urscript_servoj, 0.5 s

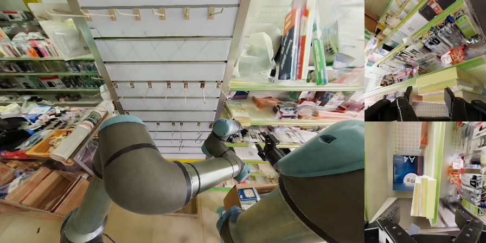R joints 29 -85 126 -25 25 76, 528 -447 58, 99 9 -13, -13 -1 -99, 88. L joints 32 -52 86 -181 -80 -6, 613 -354 75, 60 -59 -54, 70 71 0, 55. Camera 72 -15 594, 75 2 -67, 2 -100 -1
servoj([0.5098, -1.4901, 2.2060, -0.4288, 0.4370, 1.3184]) # right
rq_move(0) # right
servoj([0.5612, -0.9127, 1.5012, -3.1537, -1.3910, -0.1118]) # left
rq_move(96) # left

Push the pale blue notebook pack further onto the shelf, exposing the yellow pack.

servoj([0.5776, -1.4274, 2.2010, -0.6050, 0.4830, 1.4294]) # right
servoj([0.5607, -0.8536, 1.4160, -3.1268, -1.3906, -0.1118]) # left
rq_move(165) # left
